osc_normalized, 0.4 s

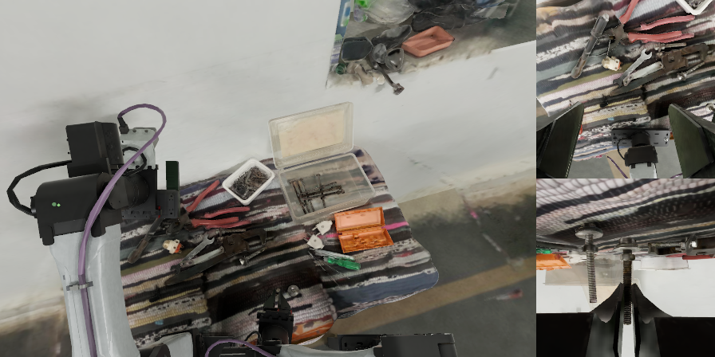R 123 26 76, 59 -3 -80, 10 99 3, 7. L 275 273 308, 48 1 -87, -2 -100 -2, 87. Camera 50 38 875, 44 1 -90, 0 -100 -1

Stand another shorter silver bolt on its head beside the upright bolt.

[-0.002, -0.002, -0.056, -0.005, -0.035, -0.002, 1.00, 0.000, 0.000, 0.000, 0.000, 0.000, 0.000, -1.00]
